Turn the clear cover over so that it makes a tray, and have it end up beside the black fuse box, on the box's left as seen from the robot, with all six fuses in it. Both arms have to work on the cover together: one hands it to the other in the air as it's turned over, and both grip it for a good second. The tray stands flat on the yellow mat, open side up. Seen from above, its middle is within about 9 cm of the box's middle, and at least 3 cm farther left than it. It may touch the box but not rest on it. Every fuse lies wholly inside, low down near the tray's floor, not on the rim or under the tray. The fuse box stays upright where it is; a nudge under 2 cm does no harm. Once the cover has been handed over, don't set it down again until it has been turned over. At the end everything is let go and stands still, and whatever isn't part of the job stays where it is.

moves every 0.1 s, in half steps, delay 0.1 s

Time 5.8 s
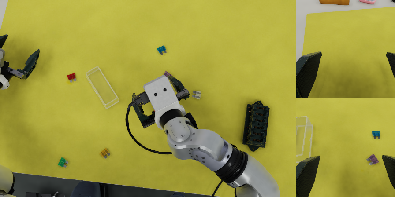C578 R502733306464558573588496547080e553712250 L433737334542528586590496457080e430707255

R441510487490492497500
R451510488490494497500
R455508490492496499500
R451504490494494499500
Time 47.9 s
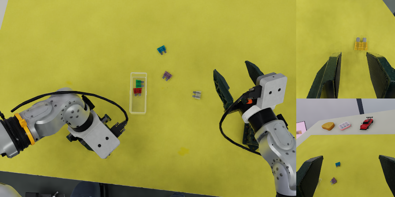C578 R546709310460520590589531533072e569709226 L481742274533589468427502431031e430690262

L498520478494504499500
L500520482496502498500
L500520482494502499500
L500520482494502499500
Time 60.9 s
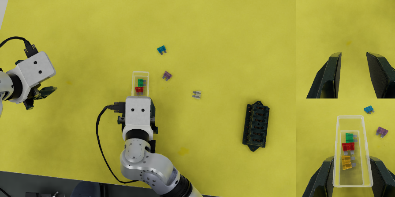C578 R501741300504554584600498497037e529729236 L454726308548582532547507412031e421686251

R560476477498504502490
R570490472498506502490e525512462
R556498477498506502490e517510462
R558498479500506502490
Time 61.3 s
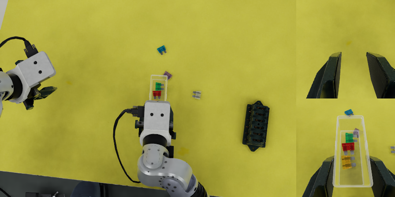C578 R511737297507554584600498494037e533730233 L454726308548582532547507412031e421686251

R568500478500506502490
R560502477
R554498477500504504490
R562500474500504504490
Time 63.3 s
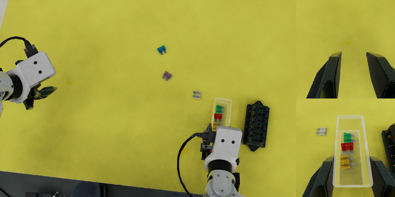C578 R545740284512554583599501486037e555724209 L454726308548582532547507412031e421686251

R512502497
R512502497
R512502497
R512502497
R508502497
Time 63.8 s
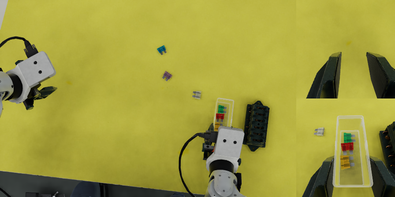C578 R546740284512554583599500485037e555723209 L454726308548582532547507412031e421686251

R504502498
hold
hold
hold
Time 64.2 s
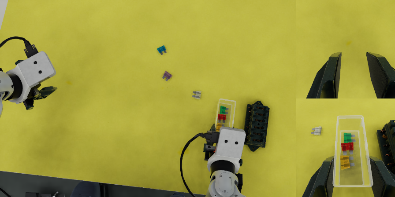C578 R546741284513555583599500484037e555723209 L454726308548582532547507412031e421686251

hold
R500508500
R502514500500502500490
R504516502
R504516502
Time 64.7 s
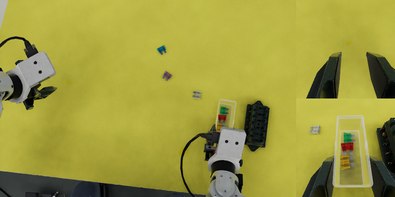C578 R547742284514555583599500484037e555723208 L454726308548582532547507412031e421686251

R502518502
R502518502
R500512502
R500508500
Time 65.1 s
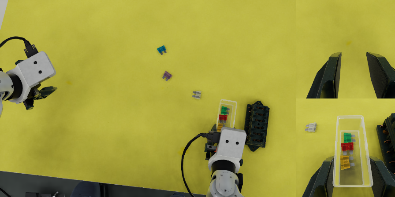C578 R548744285514553583599500483037e555723207 L454726308548582532547507412031e421686251

R498508496
R497508494
R498508496
R498508496
R498508496
R498508496
R498508496
R498508496498500500517
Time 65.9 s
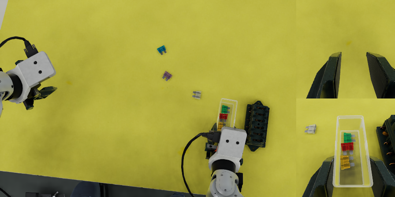C578 R548744285514553584599500483037e555723207 L454726308548582532547507412031e421686251

R498508496496500500517
R498506496498500500514
R500492504
R498492504
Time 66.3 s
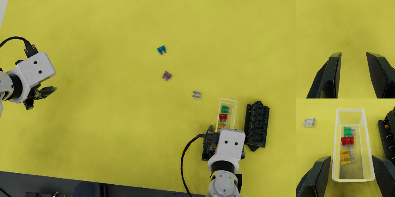C578 R548746284514556582599500483052e554723207 L454726308548582532547507412031e421686251

R500494502
R500494502
R500476500
R500458500
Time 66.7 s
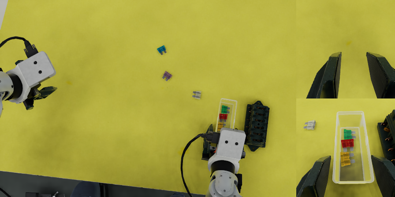C578 R548745284515554583599500483052e555723207 L454726308548582532547507412031e421686251

R496442502498498500500
R494438505
R483460518494490501500
R473482531492484501500e519492559
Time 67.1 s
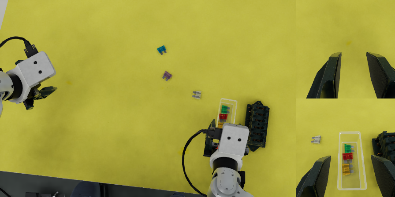C578 R547735286515553584599499483052e556723213 L454726308548582532547507412031e421686251

R462508546490478501500e514490567
R453522554486476501500
R455526554486476501500
R457526556486476499500
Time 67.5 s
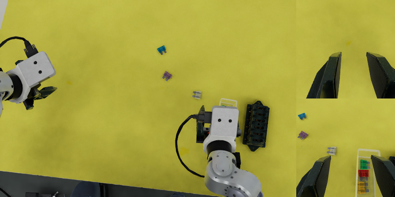C578 R541733295504555583600498496052e558722225 L454726308548582532547507412031e421686251

R455526558488476499500
R459522558490478497500
R459524560488478497500
R457522562488476497500
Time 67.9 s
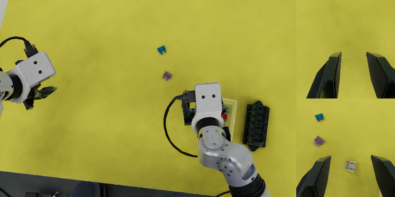C578 R531737306490561579599499513052e556719238 L454726308548582532547507412031e421686251

R459522560490478497500
R461522560490478497500
R461518564492478499500
R465516561492480499500
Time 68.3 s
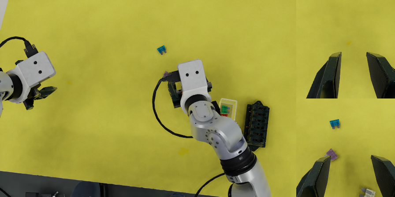C578 R524740316480565573596499527052e553715247 L454726308548582532547507412031e421686251

R480512542494488499500
R483508536496490498500
R483502534498490500500
R481498536500490500500
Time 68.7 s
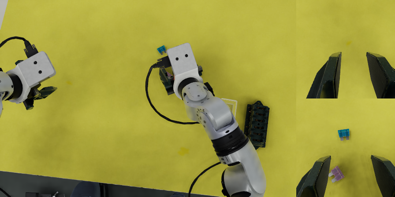C578 R519743323474568568593500536052e549711255 L454726308548582532547507412031e421686251

R487498531500492500500
R489494529500494500500
R492492525500496500500
R492490523500496500500
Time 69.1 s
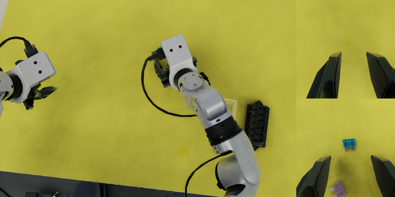C578 R516744327470570565591501541052e546708258 L454726308548582532547507412031e421686251

R492490523
R490488523502496500500
R492488521
R497486516
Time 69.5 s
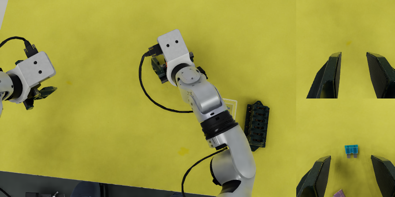C578 R514745329469571564590501543052e543706261 L454726308548582532547507412031e421686251

R499486514
R499482512
R499482512
R499482510
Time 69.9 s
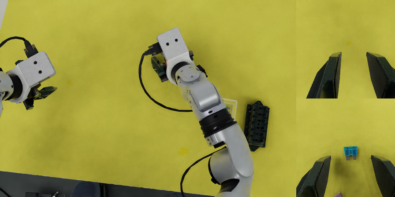C578 R514746329469571563590501543052e542705261 L454726308548582532547507412031e421686251

R497482510
R499486508
R501490506
R500494504
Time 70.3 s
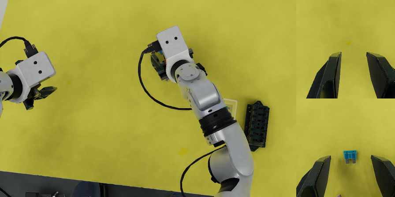C578 R514744331469570564590500543052e542705262 L454726308548582532547507412031e421686251

hold
hold
hold
hold
